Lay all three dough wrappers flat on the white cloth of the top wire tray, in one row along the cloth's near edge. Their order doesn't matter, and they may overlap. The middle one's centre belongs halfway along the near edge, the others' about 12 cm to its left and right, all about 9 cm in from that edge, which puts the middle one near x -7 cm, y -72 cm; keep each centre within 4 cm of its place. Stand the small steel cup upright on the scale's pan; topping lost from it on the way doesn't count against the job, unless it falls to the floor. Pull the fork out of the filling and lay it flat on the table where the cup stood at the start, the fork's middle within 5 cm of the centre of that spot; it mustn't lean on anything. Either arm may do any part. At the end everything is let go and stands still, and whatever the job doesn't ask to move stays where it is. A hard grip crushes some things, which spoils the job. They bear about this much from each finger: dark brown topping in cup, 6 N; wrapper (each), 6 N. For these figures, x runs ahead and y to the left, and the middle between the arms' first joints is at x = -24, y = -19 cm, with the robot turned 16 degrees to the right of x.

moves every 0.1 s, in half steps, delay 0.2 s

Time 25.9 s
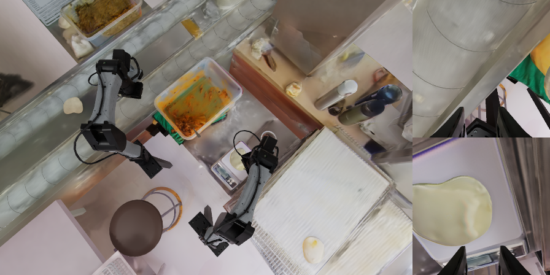C579 R549727258494600498537501407027 L417711339497600500599503485027

R497492500 L422488504513494500500
R497490500 L423490506511494501500
R497492500 L421494507511494501500
R498496501 L421496510510494502500
L418494512510494502500
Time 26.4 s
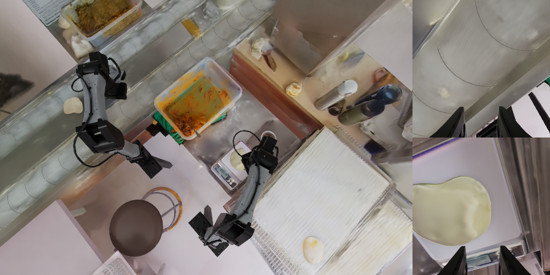C579 R549726258495600499537501407027 L398714338496600500600504495027

L418490515513494502500
L416486519514494504500
L415482518515494505500
L413482519515494505500
L413484519512494505500
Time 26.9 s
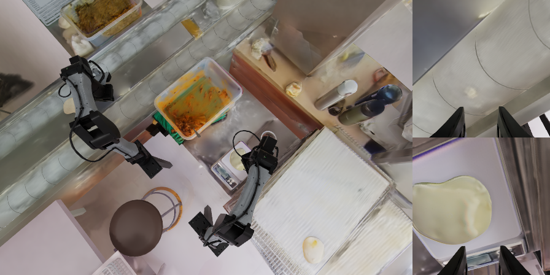C579 R549725258495600499538501407027 L381718338497600499600503505027

L413484519512492505500
L413484519512492505500
L414484516511492506500
L412482515511492506500
L412484515511492506500
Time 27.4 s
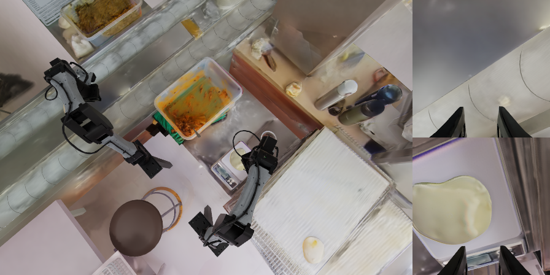C579 R549725258495600499538501407027 L365721338497600499599503513027

L413484512511490506500
L413484509509490508500
L413484509508490506500
L420482508508490506500
L431480506507492505500
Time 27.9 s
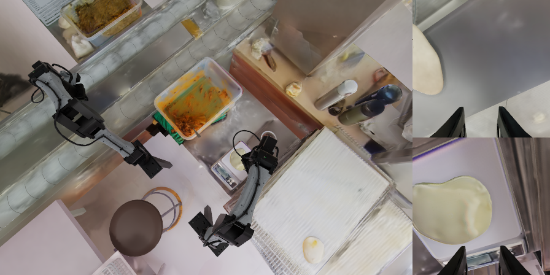C579 R549725259495600500538501407027 L345724340495600500597505523027

L447480503505494503500
L469474503
L476474502504498502500
L480474501
L476474502505498503500
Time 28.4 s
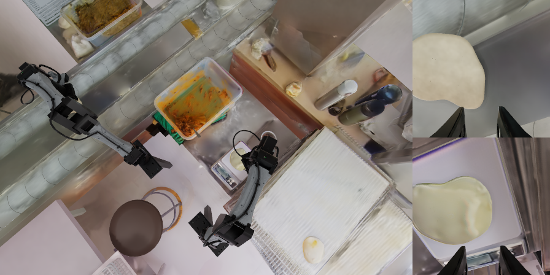C579 R549725259495600500538501407027 L335726340493600500596506529027

L479476500505498503500
L482476500505498503500
L481474503505498503500
L481474503505498503500
L480476501505498503500
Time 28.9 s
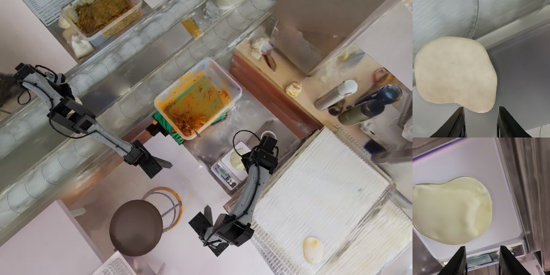C579 R549725259495600499538501407027 L331727340493600500595506531027

L489476499
L494474500
L498472501
L497470503505500503500
L497470503505500503500
